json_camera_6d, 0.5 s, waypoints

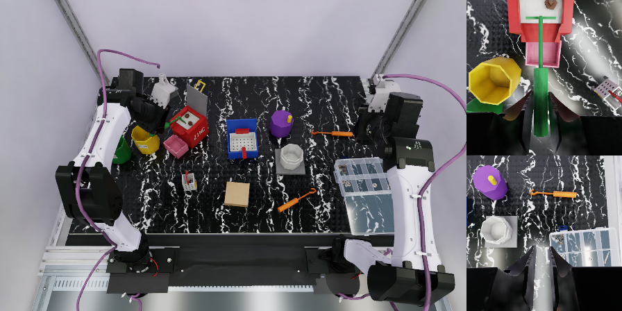R 347 -72 808, 1 -41 91, 100 -1 -1, 11. L -237 -89 951, 33 5 94, 79 54 -30, 16. Camera 952, -1 -51 -86
{"right": {"position": [0.347, -0.072, 0.808], "rotation": [-0.008, -0.914, -0.406, 1.000, -0.005, -0.008], "gripper": 0.011}, "left": {"position": [-0.237, -0.089, 0.951], "rotation": [0.523, -0.840, -0.143, 0.786, 0.541, -0.301], "gripper": 0.016}}

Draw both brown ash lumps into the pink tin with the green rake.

{"right": {"position": [0.347, -0.072, 0.808], "rotation": [-0.008, -0.913, -0.407, 1.000, -0.005, -0.008], "gripper": 0.010}, "left": {"position": [-0.235, -0.096, 0.952], "rotation": [0.526, -0.835, -0.158, 0.783, 0.549, -0.294], "gripper": 0.000}}
